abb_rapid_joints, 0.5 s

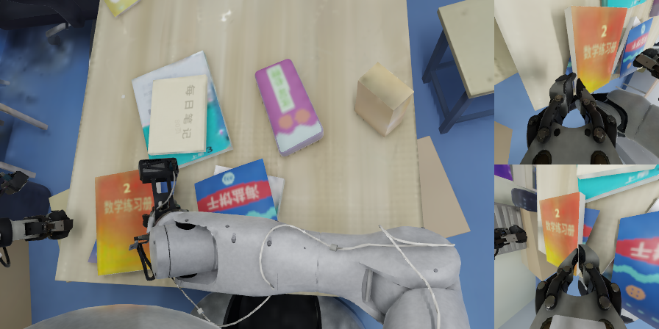R joints -40 -80 -1 -100 16 56 3, 271 183 106, 31 57 -77, 25 -82 -51, 0. L joints 45 8 2 -103 -23 -21 -24, 226 402 102, 26 -51 -82, 8 -84 54, 0. Camera 190 -177 869, 23 23 -94, 10 -97 -22
T_ROB_R: MoveAbsJ [-39.8,-79.6,-0.6,-99.8,15.9,56.5,3.1], vmax, fine, tool0;
T_ROB_R: g_MoveTo 0.0;
T_ROB_L: MoveAbsJ [44.5,7.9,1.8,-102.7,-23.3,-21.3,-24.2], vmax, fine, tool0;
T_ROB_L: g_MoveTo 0.0;

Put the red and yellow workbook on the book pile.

T_ROB_R: MoveAbsJ [-38.5,-82.0,-4.6,-91.8,14.5,47.7,6.0], vmax, fine, tool0;
T_ROB_L: MoveAbsJ [45.7,2.1,3.5,-100.1,-21.6,-19.3,-19.9], vmax, fine, tool0;
